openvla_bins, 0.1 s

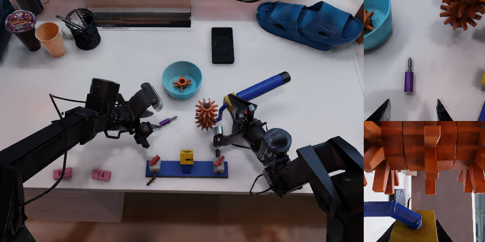R 131 -51 867, -48 -77 42, -4 -46 -89, 34. L -77 -1 869, 63 3 77, 48 76 -43, 40. Camera 843, -3 -46 -89

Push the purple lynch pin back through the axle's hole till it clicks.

128 128 128 128 128 128 67 126 129 130 128 128 128 114
